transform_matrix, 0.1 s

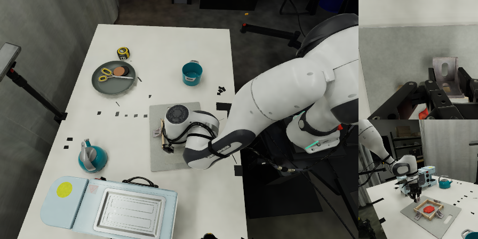R 561 33 52, -1 0 -100, 100 2 -1, 35. Camera 585 343 930, -4 -48 -88, -100 8 0
matrix: -0.019 1.000 -0.007 0.561 1.000 0.019 -0.001 0.033 -0.001 -0.007 -1.000 0.052; gripper: 0.035

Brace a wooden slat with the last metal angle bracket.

matrix: -0.008 1.000 -0.005 0.568 1.000 0.008 -0.001 0.030 -0.001 -0.005 -1.000 0.038; gripper: 0.000
